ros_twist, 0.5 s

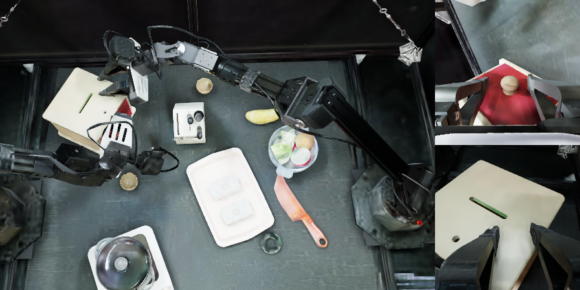R 286 220 128, -12 91 -39, 99 14 2, 30. L 204 179 63, 73 -9 -68, -63 32 -71, 50. Camera -215 -23 1007, 36 -2 -93, -4 -100 1

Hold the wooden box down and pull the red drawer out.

right_twist: {linear: {x: 0.000, y: 0.000, z: 0.001}, angular: {x: 0.00, y: 0.00, z: 0.00}}
right_gripper: {position: 0.029}
left_twist: {linear: {x: 0.001, y: -0.001, z: -0.006}, angular: {x: 0.00, y: 0.00, z: 0.00}}
left_gripper: {position: 0.050}
